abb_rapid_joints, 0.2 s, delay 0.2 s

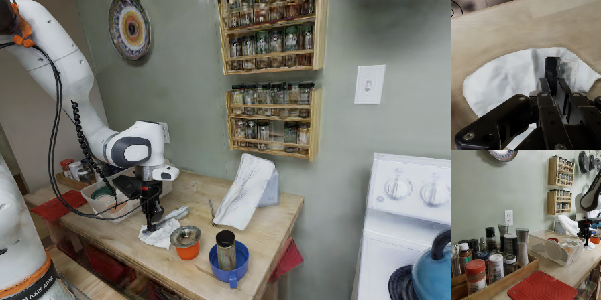R joints -11 -3 7 -161 2 147 8, 321 -21 34, -20 3 -98, 27 96 -3, 14. Camera -64 -598 518, 78 52 -35, 53 -85 -8
MoveAbsJ [-10.7,-2.8,7.0,-160.6,2.5,147.0,8.4], vmax, fine, tool0;
g_MoveTo 14.1;

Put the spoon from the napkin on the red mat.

MoveAbsJ [-11.7,-6.4,5.5,-159.6,3.8,141.5,3.8], vmax, fine, tool0;
g_MoveTo 0.0;
